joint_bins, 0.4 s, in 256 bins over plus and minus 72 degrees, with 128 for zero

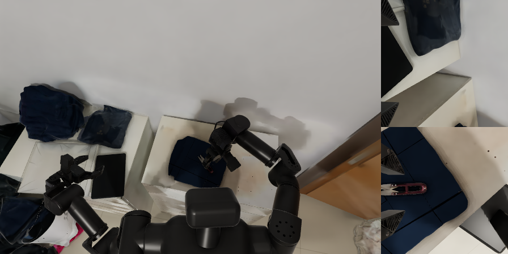R joints -70 -24 68 -83 6 -72 102, 376 -41 114, -7 13 -99, -58 80 14, 54. L joints 0 26 53 -100 -17 31 -94, 377 542 107, 70 -42 -57, -49 -87 4, 103. Camera -47 45 1243, 49 2 -87, 3 -100 0

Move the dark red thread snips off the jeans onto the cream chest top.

120 133 138 129 129 131 128 128 128 128 128 128 128 128 128 255
